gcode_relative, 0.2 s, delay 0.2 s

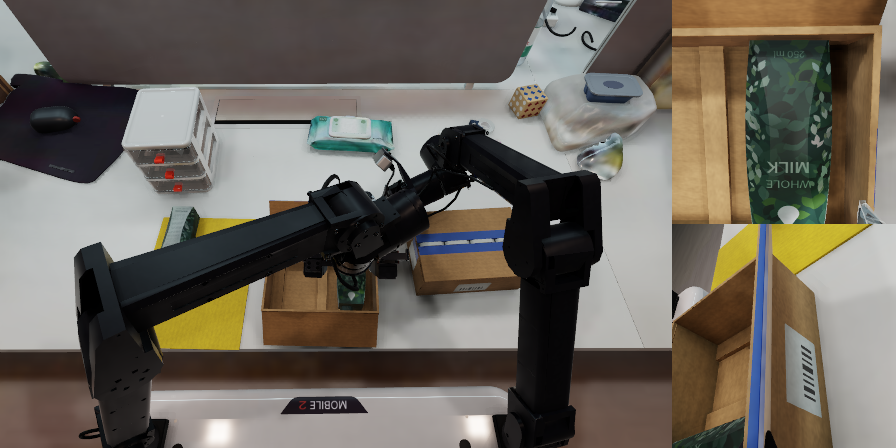R 366 -68 102, -27 90 -35, 76 -2 -65, 4. L 256 -31 128, 29 1 -96, -2 -100 -2, 67. Camera 0 -4 704, 50 -1 -86, -1 -100 1

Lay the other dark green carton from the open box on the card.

T1 G91 G1 X0.0 Y0.0 Z0.0 A0.0 B0.0 C0.0 S0.0
T2 G91 G1 X3.8 Y-4.4 Z-25.9 A-0.1 B-0.5 C-0.1 S62.4
